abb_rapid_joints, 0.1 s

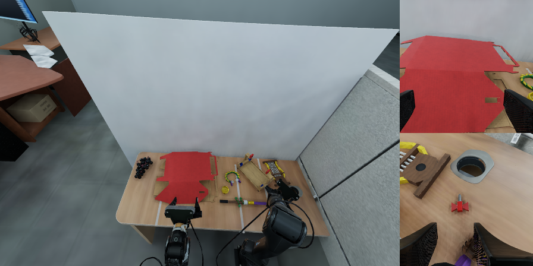R joints -27 90 -30 77 -17 -57, 272 -359 47, 43 -52 -74, -78 -63 -1, 40. L joints -2 2 0 -8 21 -1, 179 146 138, 95 -3 -31, 1 -99 14, 99. Camera -120 79 924, 69 3 -72, 8 -100 3
T_ROB_R: MoveAbsJ [-27.1,90.2,-30.0,76.9,-17.3,-57.0], vmax, fine, tool0;
T_ROB_R: g_MoveTo 40.2;
T_ROB_L: MoveAbsJ [-1.7,1.8,0.1,-7.6,21.3,-0.9], vmax, fine, tool0;
T_ROB_L: g_MoveTo 99.2;

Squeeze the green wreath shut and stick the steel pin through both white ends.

T_ROB_R: MoveAbsJ [-28.1,93.1,-31.8,72.5,-17.6,-53.4], vmax, fine, tool0;
T_ROB_R: g_MoveTo 39.7;
